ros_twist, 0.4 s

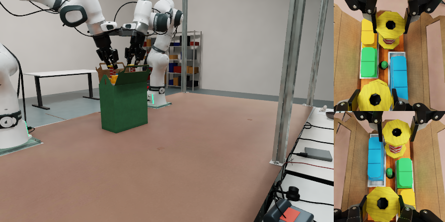R 182 -79 331, -1 39 -92, 100 -7 -4, 49. L 212 37 333, -6 -28 -96, -100 5 5, 52. Camera 1120 -907 397, -57 79 -24, 81 58 0

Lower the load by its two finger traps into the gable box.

right_twist: {linear: {x: 0.000, y: 0.001, z: -0.099}, angular: {x: 0.00, y: 0.00, z: 0.00}}
right_gripper: {position: 0.009}
left_twist: {linear: {x: 0.001, y: -0.001, z: -0.098}, angular: {x: 0.00, y: 0.00, z: 0.00}}
left_gripper: {position: 0.012}
